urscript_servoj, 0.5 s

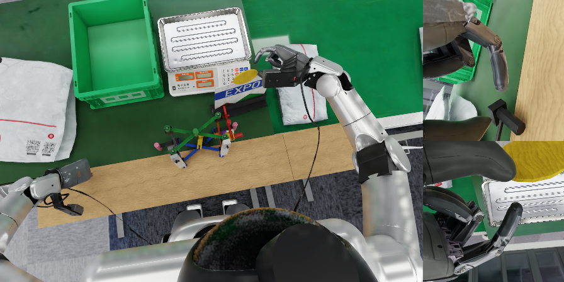R joints -55 -31 44 -70 11 26 -17, 517 -176 305, -1 68 -74, 97 19 16, 25, tips 66 138 105, 67 144 131, 26 100 80, 23 99 84, 8 124 87. L joints -37 60 -75 -66 -85 24 -26, 302 485 42, 36 31 -88, -20 95 26, 25, tips 40 -133 112, 23 -137 146, -11 -109 87, -17 -111 85, -26 -133 88. Camera 155 10 1008, 22 -3 -98, -13 -99 0
servoj([-0.9603, -0.5325, 0.7668, -1.2168, 0.1980, 0.4459, -0.2898]) # right
rq_move(193) # right
set_thumb([0.066, 0.138, 0.105]) # right
set_index([0.067, 0.144, 0.131]) # right
set_middle([0.026, 0.100, 0.080]) # right
set_ring([0.023, 0.099, 0.084]) # right
set_little([0.008, 0.124, 0.087]) # right
servoj([-0.6540, 1.0398, -1.3097, -1.1461, -1.4775, 0.4194, -0.4621]) # left
rq_move(194) # left
set_thumb([0.040, -0.133, 0.112]) # left
set_index([0.023, -0.137, 0.146]) # left
set_middle([-0.011, -0.109, 0.087]) # left
set_ring([-0.017, -0.111, 0.085]) # left
set_little([-0.026, -0.133, 0.088]) # left

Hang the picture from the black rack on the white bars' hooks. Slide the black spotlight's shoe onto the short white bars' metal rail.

servoj([-0.9581, -0.5290, 0.7662, -1.2169, 0.1987, 0.4468, -0.2892]) # right
rq_move(197) # right
set_index([0.067, 0.143, 0.131]) # right
servoj([-0.6529, 1.0426, -1.3189, -1.1401, -1.5331, 0.4261, -0.4258]) # left
rq_move(185) # left
set_thumb([0.040, -0.133, 0.111]) # left
set_index([0.022, -0.136, 0.145]) # left
